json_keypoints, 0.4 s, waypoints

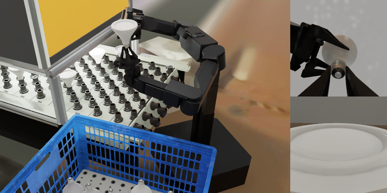R 498 184 573, 59 80 -10, 80 -60 0, 65. L 496 181 517, 14 -18 97, 84 54 -2, 25. Camera 880 1477 1156, -29 -77 -56, -94 35 0
{"right": {"points": [426.5, 88.3, 585.4, 463.5, 209.4, 572.9, 531.7, 158.9, 573.0]}, "left": {"points": [479.2, 202.9, 400.0, 515.0, 193.4, 516.3, 477.0, 169.1, 517.3]}}

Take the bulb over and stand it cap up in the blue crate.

{"right": {"points": [426.3, 88.6, 585.6, 464.5, 208.9, 573.1, 530.4, 160.0, 573.2]}, "left": {"points": [479.2, 203.4, 400.3, 511.4, 191.6, 516.8, 480.8, 171.8, 517.5]}}
